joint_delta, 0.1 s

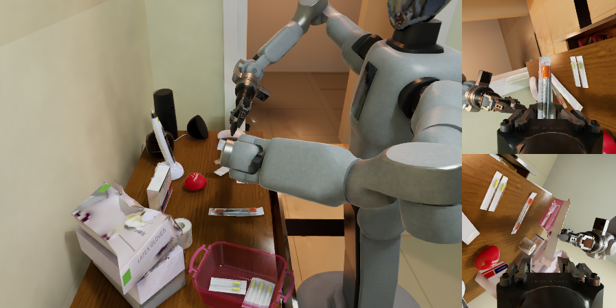R joints -119 -28 56 109 -52 20 39, 426 -97 169, 17 93 -32, -45 36 82, 43. L joints -32 -26 85 -110 36 -39 -7, 403 6 150, 0 -89 -46, 26 44 -86, 24. Camera 429 884 665, 1 -86 -51, -100 -1 0

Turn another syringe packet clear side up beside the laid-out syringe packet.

R569465495520474556401501 L412444525491348485736476
